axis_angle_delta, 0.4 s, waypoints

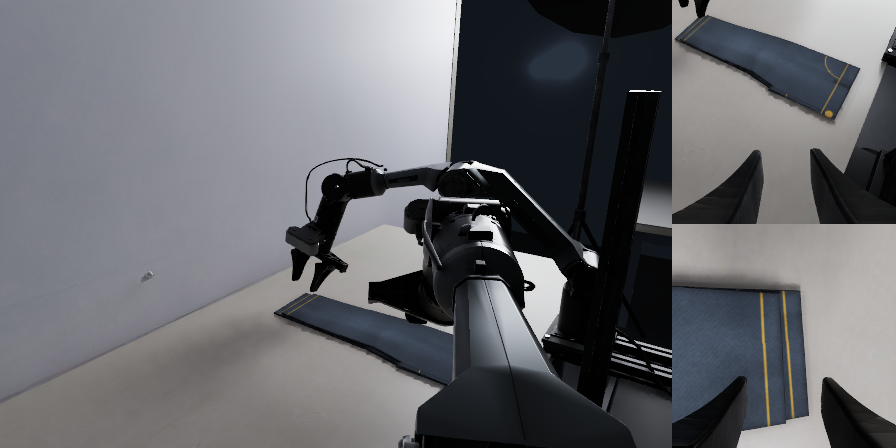R 531 -136 60, 23 26 -94, 97 -4 22, 47. L 96 137 233, 39 -66 -64, -87 -50 -1, 29. Camera -127 648 513, 56 -77 -30, -81 -59 0

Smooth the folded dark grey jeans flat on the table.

right position: 0.2 -0.4 0.0; rotation: -0.84 -0.21 0.49 3.1; gripper: 4.8
left position: 0.0 0.0 0.0; rotation: -0.45 0.89 -0.05 0.2; gripper: 3.1
